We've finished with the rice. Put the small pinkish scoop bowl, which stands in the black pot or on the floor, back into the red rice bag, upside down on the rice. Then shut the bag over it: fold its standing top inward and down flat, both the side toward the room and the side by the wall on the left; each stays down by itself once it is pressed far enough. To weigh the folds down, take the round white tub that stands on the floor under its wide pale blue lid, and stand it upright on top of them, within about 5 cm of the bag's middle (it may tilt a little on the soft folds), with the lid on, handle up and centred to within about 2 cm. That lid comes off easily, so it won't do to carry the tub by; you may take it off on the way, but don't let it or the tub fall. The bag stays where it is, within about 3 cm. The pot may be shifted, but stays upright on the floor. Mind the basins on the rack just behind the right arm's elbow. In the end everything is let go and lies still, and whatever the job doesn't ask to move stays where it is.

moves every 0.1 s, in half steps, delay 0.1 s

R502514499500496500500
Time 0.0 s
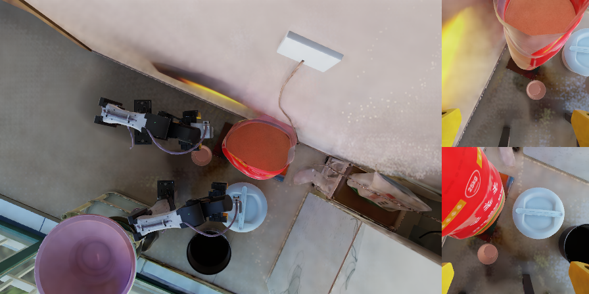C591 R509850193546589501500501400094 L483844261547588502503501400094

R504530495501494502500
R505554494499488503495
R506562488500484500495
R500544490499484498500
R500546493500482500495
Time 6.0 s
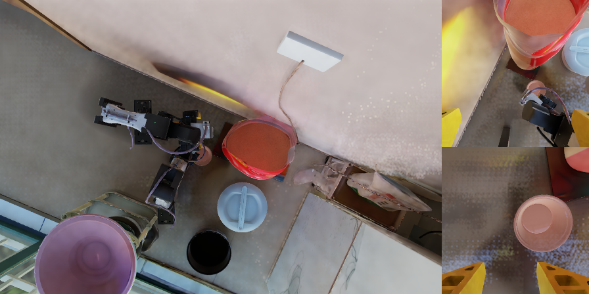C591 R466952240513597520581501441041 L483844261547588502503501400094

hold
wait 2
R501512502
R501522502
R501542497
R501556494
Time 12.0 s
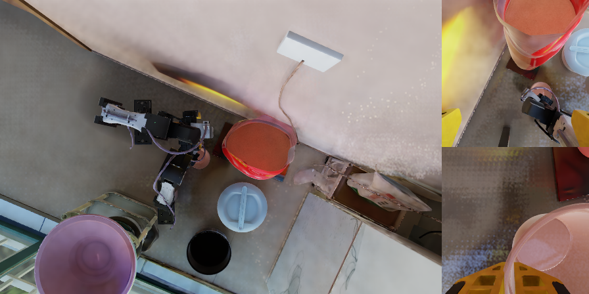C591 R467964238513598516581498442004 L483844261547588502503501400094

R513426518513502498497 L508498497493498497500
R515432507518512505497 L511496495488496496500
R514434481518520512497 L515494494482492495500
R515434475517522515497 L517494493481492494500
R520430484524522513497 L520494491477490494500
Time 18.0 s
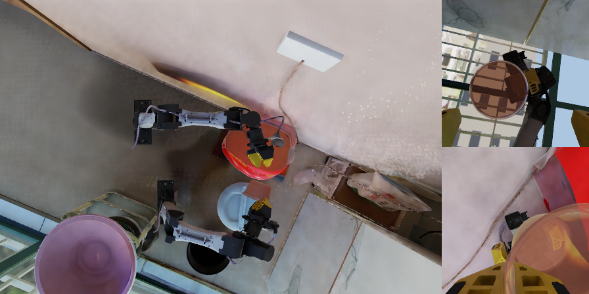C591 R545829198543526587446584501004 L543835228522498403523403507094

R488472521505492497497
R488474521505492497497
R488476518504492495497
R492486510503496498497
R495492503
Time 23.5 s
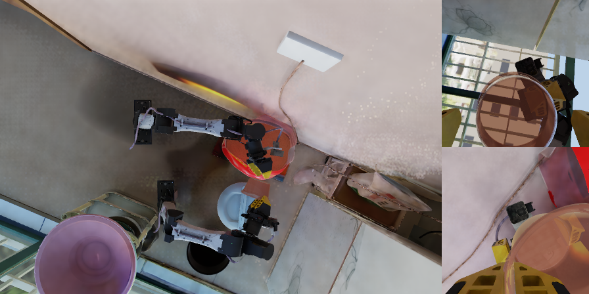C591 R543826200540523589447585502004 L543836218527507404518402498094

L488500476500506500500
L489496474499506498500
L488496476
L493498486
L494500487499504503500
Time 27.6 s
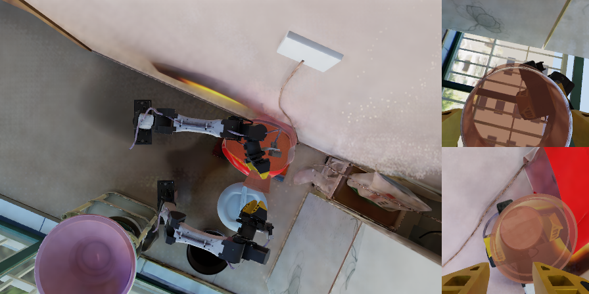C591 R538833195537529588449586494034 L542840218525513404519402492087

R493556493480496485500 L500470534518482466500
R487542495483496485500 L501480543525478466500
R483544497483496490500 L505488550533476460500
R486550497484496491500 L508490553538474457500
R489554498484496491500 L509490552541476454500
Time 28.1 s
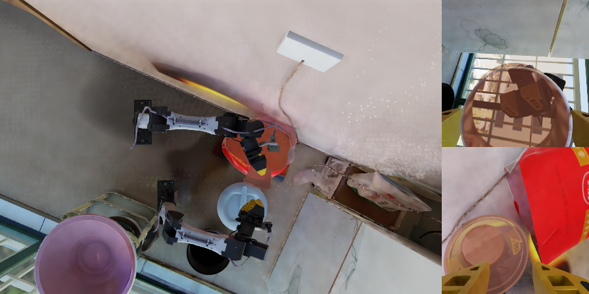C591 R538844194536535586456588483034 L542838224536520409505402481087

R489556498483496493500 L509488552546478454500
R488554501483496493500 L510490554548482457500
R487554502483496493500 L512486552550484456500
R488554504484496494500 L512484552552486456500
R487554506484496494500 L511482551554488458500
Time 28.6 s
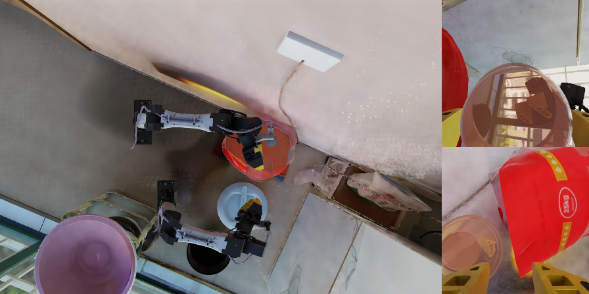C591 R537854193536541584462589474034 L543840231550536421492411455087

R487554509484494494495 L508482550555490460500
R485554510485494496495 L509484552555492464500
R487554509485494496495 L508488550558494467500
R488554511485494496500 L511488551558498467500
R488554511485496496500 L513498550558500472500
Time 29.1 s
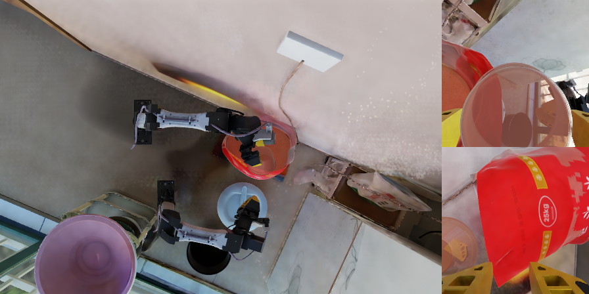C591 R537864194536546581466588465028 L543840238559550436481432429087

R486554512487496495500 L513510547558500479500
R486554512486496497494 L517520546559502483500
R486554512486496497494 L522534543560504488500
R487556514486496497494 L526550541560506492500
R487556514486496497500 L525556539560508495500
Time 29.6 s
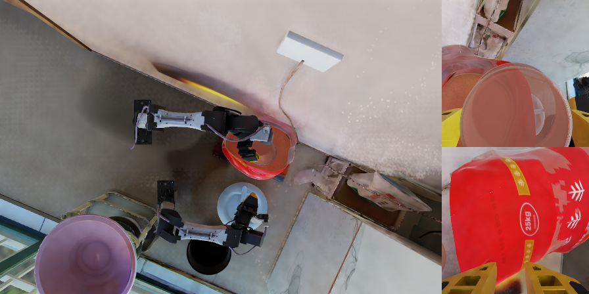C591 R537873196536550579472586458021 L543837246564561454474461412087

R486550512487496499495 L525576526552508501500
R486544512489496498500 L526594513542508508500
R488540511489498498500 L523612506536506517500
R488530508493498500500 L518602505526504516500
R487530509493498500500 L515608504525502519500
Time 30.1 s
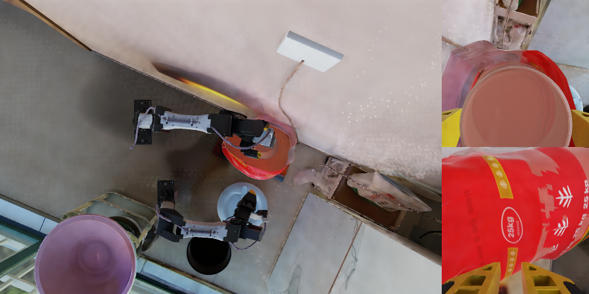C591 R536880198536554576475584452016 L546848249562572468470485406087

R488532508492498498500 L515612504525502519500
R488540511490498500500 L517626500528502522500
R487532509491498501500 L514614503522502521500
R488532508493498500494 L511616502521502520500
R488534508492498498494 L508616504520502518500
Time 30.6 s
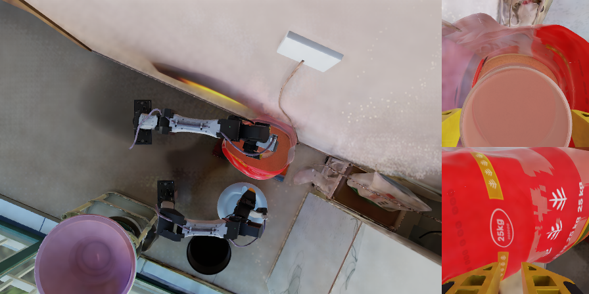C591 R537885199536556575478583449013 L548863249555581477470494405087

R488540511490498500500 L510624500520502518500
R487536509492498503500 L504610499517502517500
R488534508492498503500 L502614499512502514500
R488538508493498500500 L502616499507502507500
R488546511491498501500 L494626499504502509500
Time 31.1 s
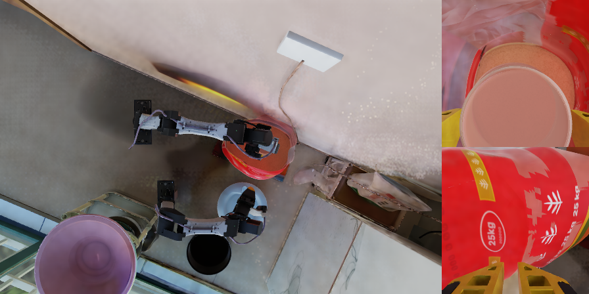C591 R537888200537557573481582445010 L551879248552583481469498405087

R487542509492498503500 L486594497504500509500
R488542508492498503500 L488584496505500507500
R488546508492498503500 L491590494
R487550509491498504500 L487602495502500506500
R486548507492498506500 L483590497501500509500
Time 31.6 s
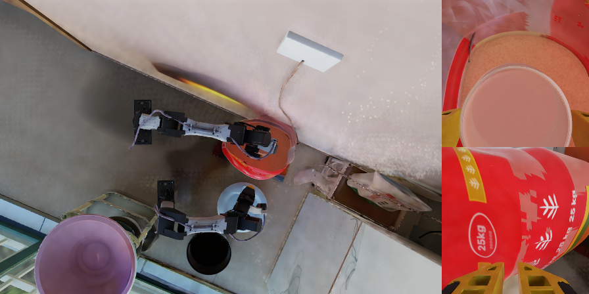C591 R537892201538559572484580443010 L552893247552583481468498405087

R487546506492500506490 L484586499501500509500
R487546506495500506490 L487584499503500508500
R487546506493500507500 L484590499502500510500
R486544505494500509500 L482590498502500513500
R486542505496500508500 L482584498502500513500
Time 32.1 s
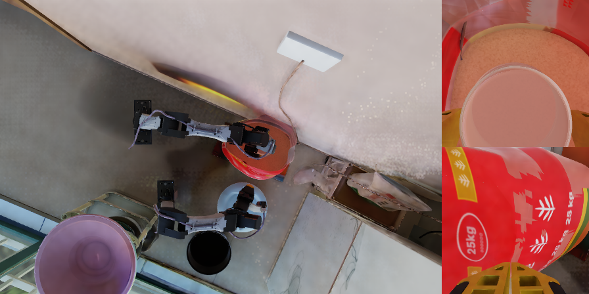C591 R537895202538560570486579440000 L552902247553582481468498405087

R486544505496500508500 L483574497502500510500
R486544505497500509500 L482568495501500509500
R486542505497500509500 L481568496502500510500
R486542505497500509500 L481570496501498512500
R486542505497500509500 L482570498501498512500
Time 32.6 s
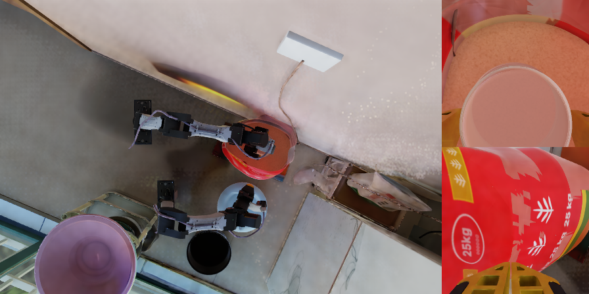C591 R537896203539561569487578439000 L552906247554582480468498405087

R486542505497500509500 L480566499501498512500
R485540503497500509500 L479560498502500510500
R485540503498500511500 L480554499502500510500
R485538503497500509500 L482550498502500510500
R485536503497500509500 L482550498502500510500
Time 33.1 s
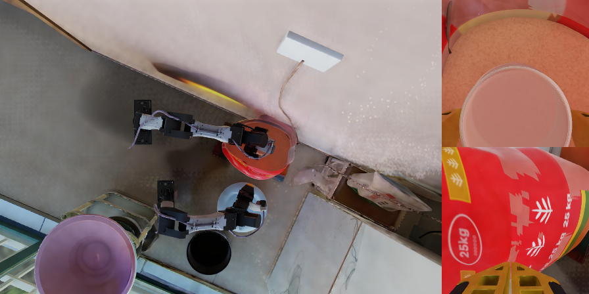C591 R537897203539561569487578439000 L552908247554582480468498405087

R488528504497500509500 L482550498502500510500
R496516501 L483542500502500510500
R497508499 L488526501502500506500
R497504499 L497508502
hold
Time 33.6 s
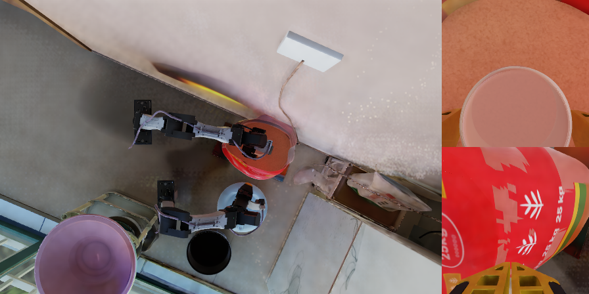C591 R536901203536563568484576438000 L549915247549585481468497405087

hold
hold
L502496499500500500514
L500494500500500500507
L502490499500500500505
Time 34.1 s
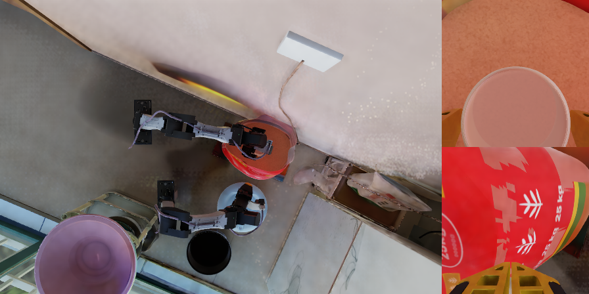C591 R536901203536564568483576438000 L549915247549585481468497405091

L502488499
L502474499
L503460501
L509430499
L516400499499500491500
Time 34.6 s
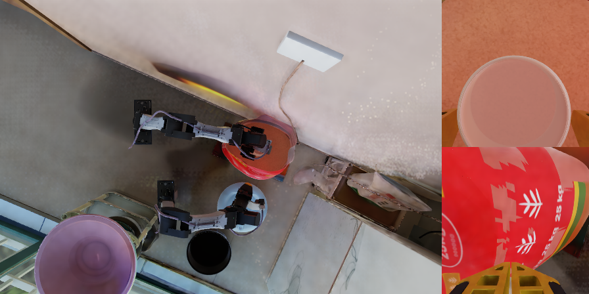C591 R535901203536564568483576438000 L547916247545587481468496405093

L520364501498500487500
L518336505499500481500
L519350504497500478500
L518334509497500475500
L507330517500500478500
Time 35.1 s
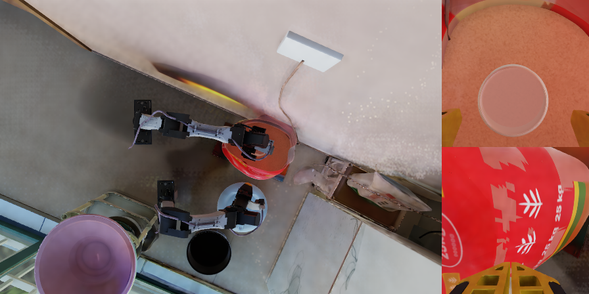C591 R535901203536564568483576438000 L547902247545588482468496405093

L499318523498500477495
L504346519499500474495
L499340527498500472500
L482342534497500471484
L471330542494500463484
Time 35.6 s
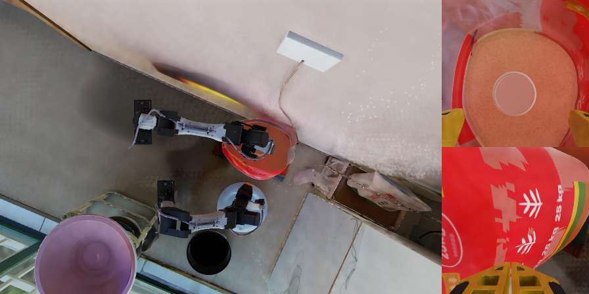C591 R535901203536564568483576438000 L546881248550585481468498405085

L475356534494500467475
L458366534493502469482
L445384536491504470492
L430404546490500475479
L425408550493496476480
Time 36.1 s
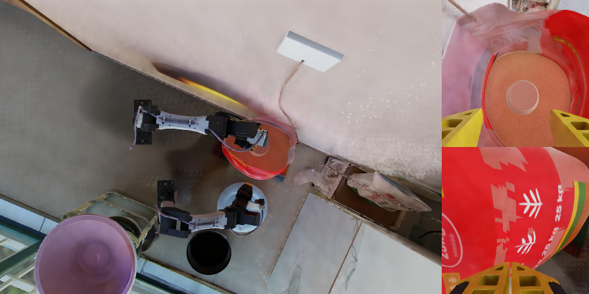C591 R535901203536564568483576438000 L539858257565573480471499404045

L423420544494494480491
L420448543497492485481
L420466546496490488481
L423476546496490491491
L443474534497492492500
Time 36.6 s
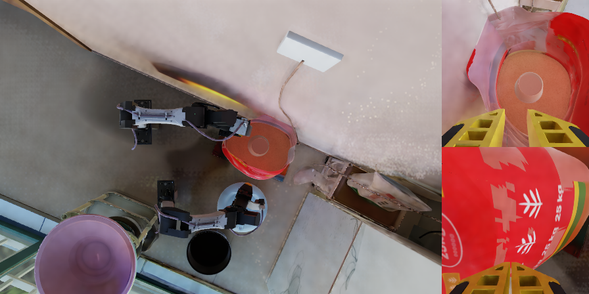C591 R535901203536564568483576438000 L525852265571568483477500403018

L453474527497494492483
L455480524497494492483
L457482525497494492500
L462478522499494491500
L466476518499496491500
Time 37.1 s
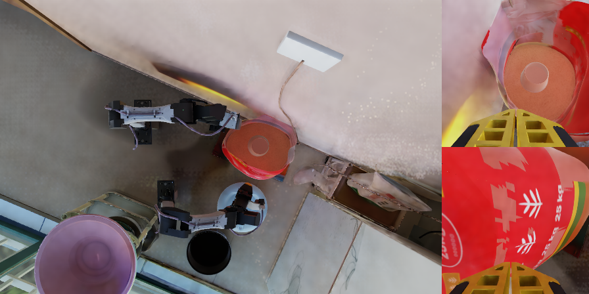C591 R535901203536564568483576438000 L517852270573567486481500402000

L470478516497496492500
L474478515497496492500
L476478514497496492500
L476478514497498492500
L475478513499498491500
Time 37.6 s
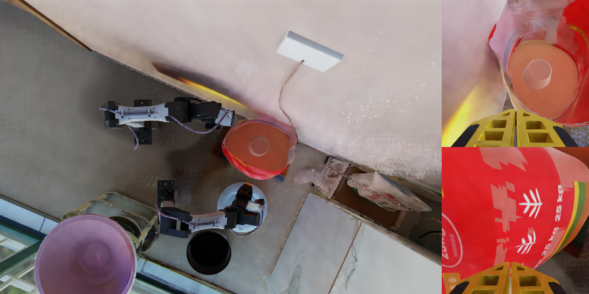C591 R535901203536564568483576438000 L513852273573567488484500401000

L480478509499498491500
L485478503498500494500
L489478505498500494500
L491480504498500494500
L491480504498500494500
L491480504498500494500
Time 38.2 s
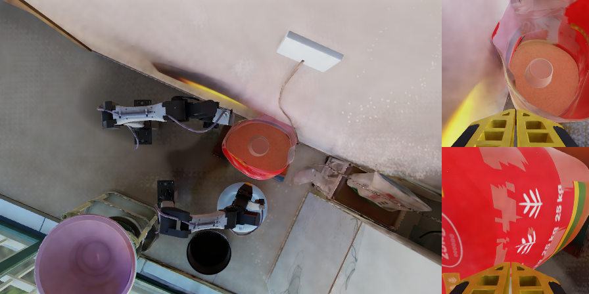C591 R535901203536564568483576438000 L512852274574566489485500401000

L491482501
L493488500
L497496499
hold
hold
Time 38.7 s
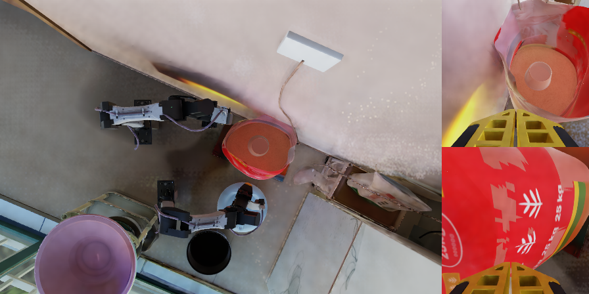C591 R535901203536564568483576438000 L510849274576564488485500401000

hold
R505500511
R510502522
R521504544
R529508556
R536512565501506504500
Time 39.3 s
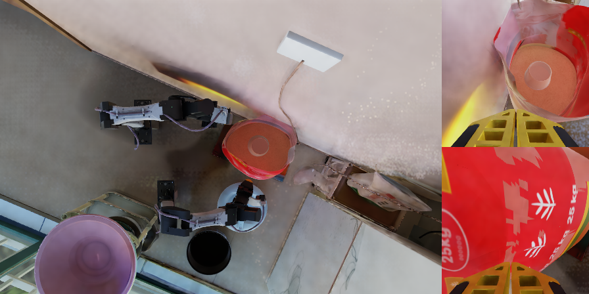C591 R536901209535563570487577437000 L510850274576564488485500401000

R542510564501508504500
R546504556499510503500
R550492558501508497500
R552478564503504493500
R550470565505500489500
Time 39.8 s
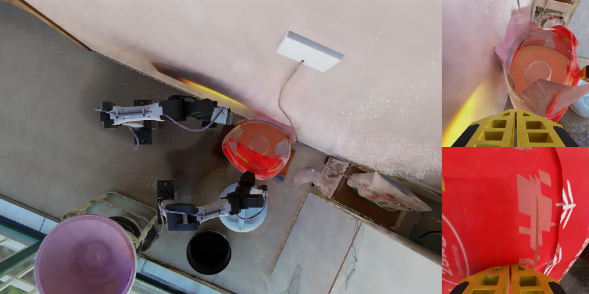C591 R539908218533567566480574436000 L510850274576564488485500401000

R545470559505500489500
R532484536504504495500
R530492518502506499500
R532490514501506497500
R531488517501506497500
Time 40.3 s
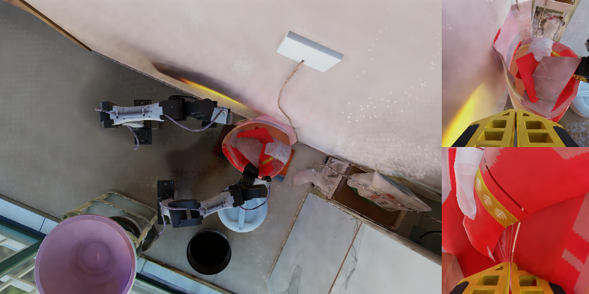C591 R543906227533564569484576437000 L510850274576564488485500401000

R530488518501506497500
R530490518501506497500
R528490512499506496500
R525490507499506496500
R522490504499506496500
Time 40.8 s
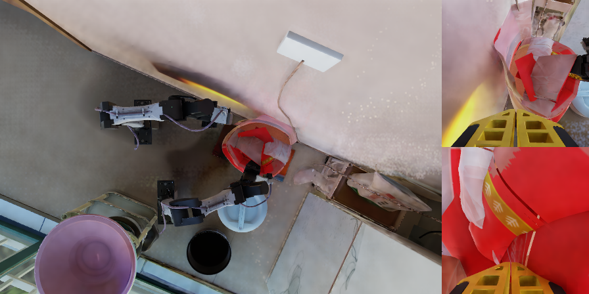C591 R544906230533564569484576437000 L510850274576564488485500401000

R522490504499504496500
R522490504499504496500
R522490504499504496500
R518490502
R513492501
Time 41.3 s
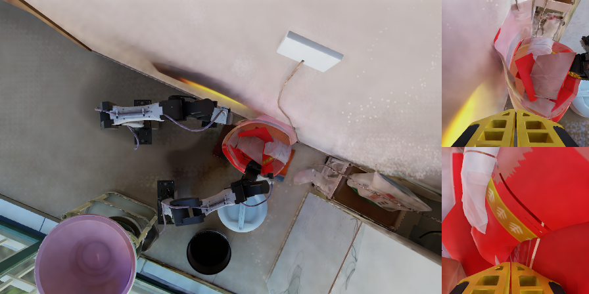C591 R546905230534564568484576437000 L510850274576564488485500401000

R509494499
R504496499
R503496501
hold
R495496486
R489496474
R476496448
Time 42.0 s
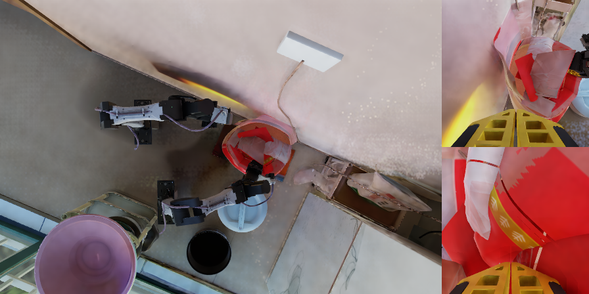C591 R547905230536564568484576437000 L510850274576564488485500401000

R462494424
R463492433
R460486432
R454484430502494496500
R446482416502496496500
